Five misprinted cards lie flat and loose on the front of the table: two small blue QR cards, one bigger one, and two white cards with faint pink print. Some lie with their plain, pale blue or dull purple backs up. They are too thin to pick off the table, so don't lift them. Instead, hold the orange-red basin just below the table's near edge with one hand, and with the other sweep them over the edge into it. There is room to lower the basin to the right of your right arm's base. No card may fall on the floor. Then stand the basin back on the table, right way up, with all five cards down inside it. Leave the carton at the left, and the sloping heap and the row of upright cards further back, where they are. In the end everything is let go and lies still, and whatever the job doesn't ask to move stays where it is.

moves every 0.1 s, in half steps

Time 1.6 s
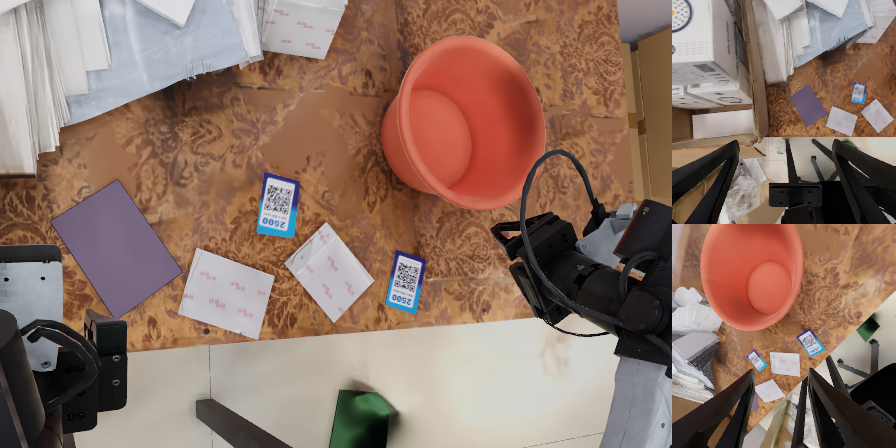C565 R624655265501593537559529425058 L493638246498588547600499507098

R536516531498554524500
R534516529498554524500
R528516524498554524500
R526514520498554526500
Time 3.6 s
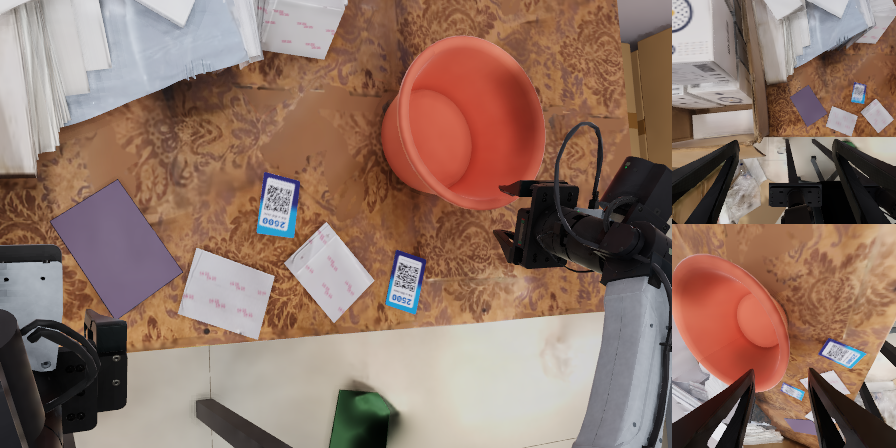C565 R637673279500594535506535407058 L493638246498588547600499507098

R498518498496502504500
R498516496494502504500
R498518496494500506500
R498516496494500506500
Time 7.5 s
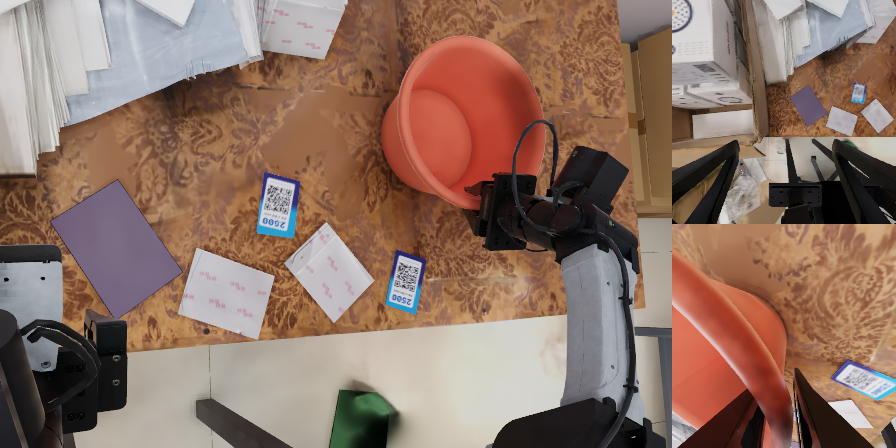C565 R637692285498594533504534406028 L493638246498588547600499507098

hold
R500500498500500500473
R500500498498500500473
R502498500500502500484
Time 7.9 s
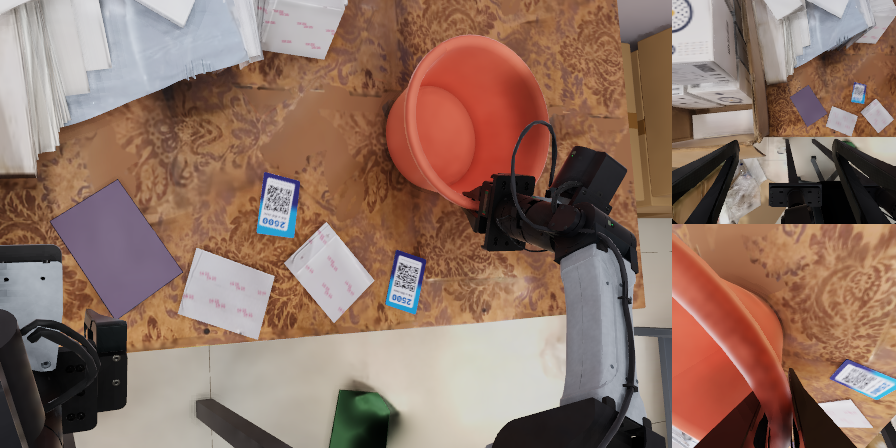C565 R637692285498594533504533406017 L493638246498588547600499507098

R500496502502500500485
R500496502500500500485
R500484502
R500470502
R502458502
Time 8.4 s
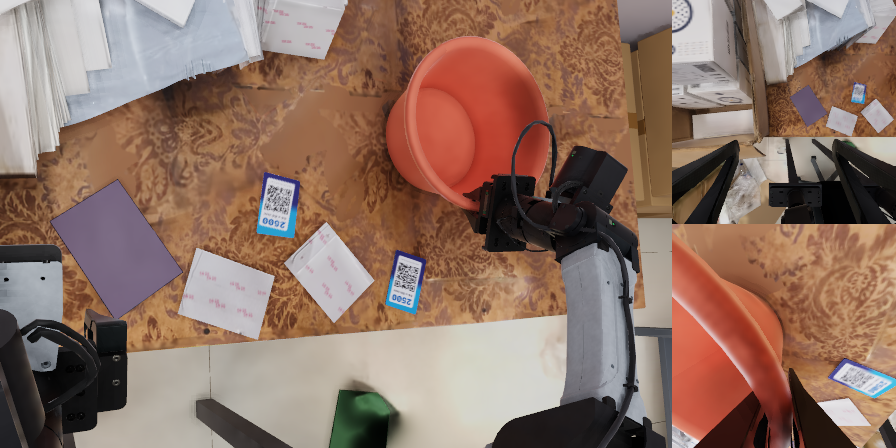C565 R637692284498595531504531405017 L493638246498588547600499507098

R500446504
R501448510508498499490
R503454516512498499490
R502460520514498499490
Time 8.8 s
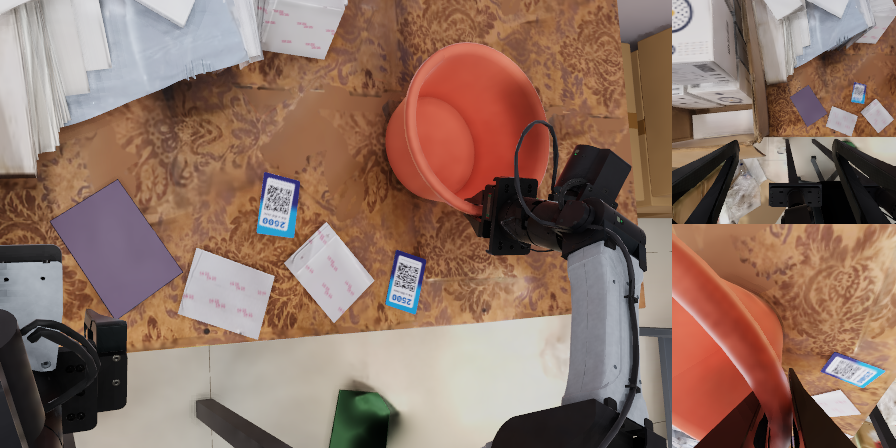C565 R637691282497596526503527404017 L493638246498588547600499507098

R504458522514498497490
R504458522514498497490
R504458522514498497490
R504462522514498497490
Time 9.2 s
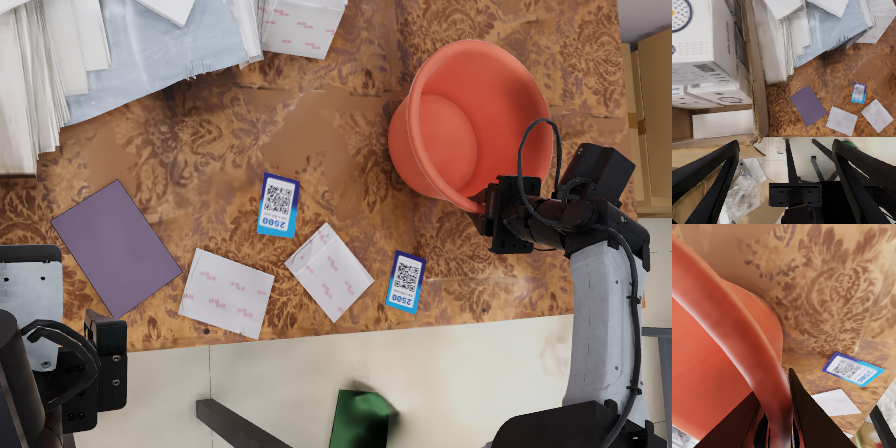C565 R637689283498596528503528404017 L493638246498588547600499507098

R503470518512498499490
R501478512510498499490
R499482510508498499490
R501484508508498499490
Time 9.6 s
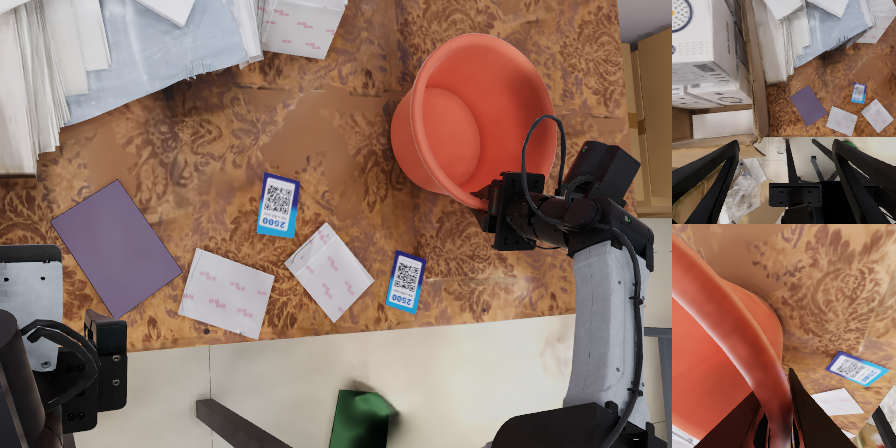C565 R637688284497595530504530405017 L493638246498588547600499507098

R502484506506500498490
R502486506506500498490
R502488504
R502492502
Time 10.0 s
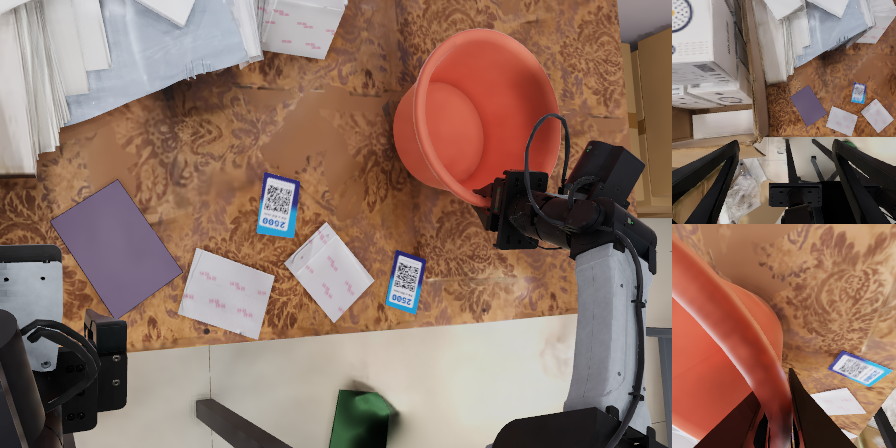C565 R637686285498595532504532405017 L493638246498588547600499507098

hold
hold
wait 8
R510502471498496500490
R523504444498490500490
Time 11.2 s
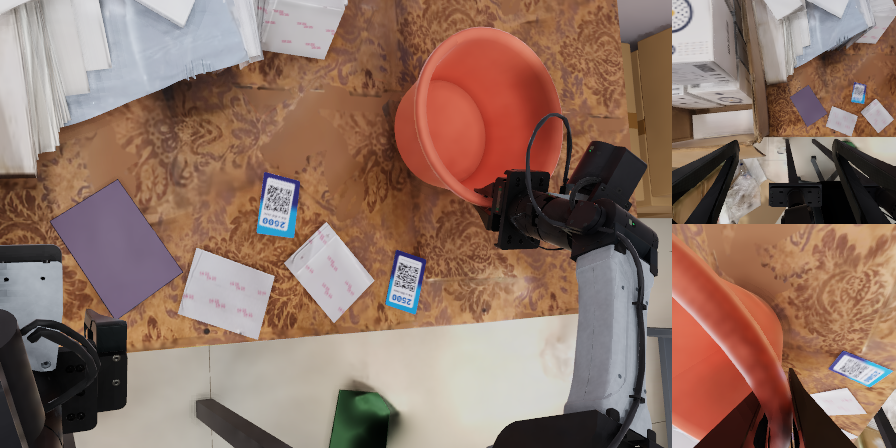C565 R637686284497594533506533406017 L493638246498588547600499507098

R523504434498488500490
R530502420498486498490
R529502418498482498490
R523506414498478500490
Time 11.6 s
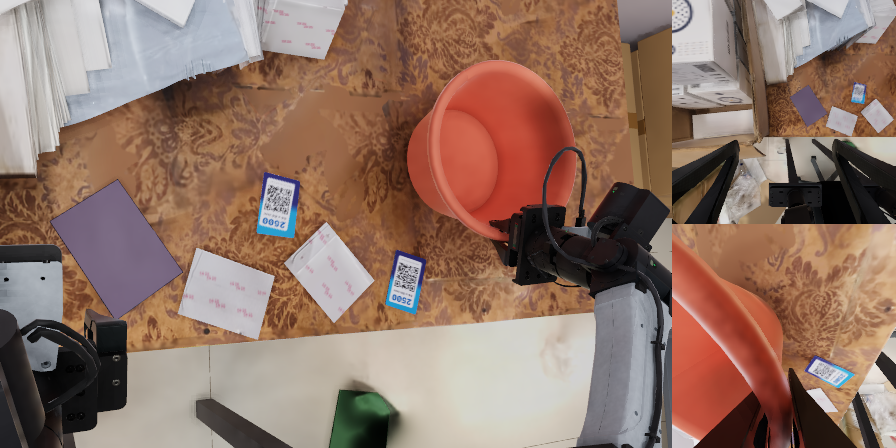C565 R643685274498594533509533406017 L493638246498588547600499507098

R513508433498482502490
R512510431496480504490
R510512425496478506490
R509514410495476508490
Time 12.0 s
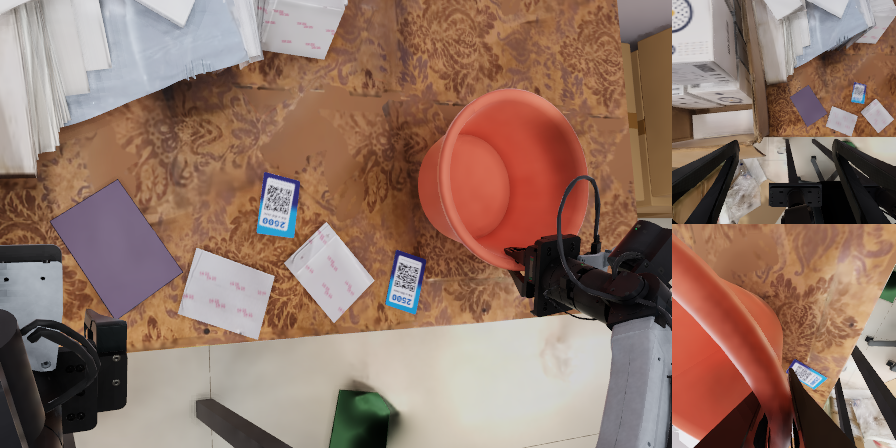C565 R649684262498594534518534407017 L493638246498588547600499507098

R504514424493482507490
R502512424493480507490
R500514424495478510490
R499516410493476511490
